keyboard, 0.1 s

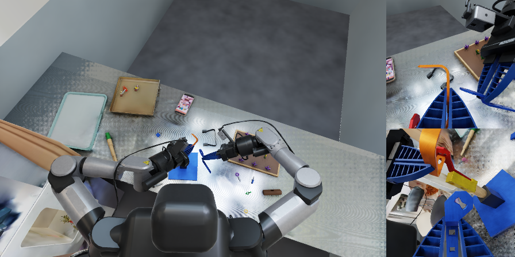R 75 971 308, -91 38 -14, 23 78 58, 18. L 9 922 345, 67 48 57, 66 -4 -75, 3. Camera 1193, 2 90 43, 100 -2 0

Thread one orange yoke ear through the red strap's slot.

R> x18 L> a1 w2 x3
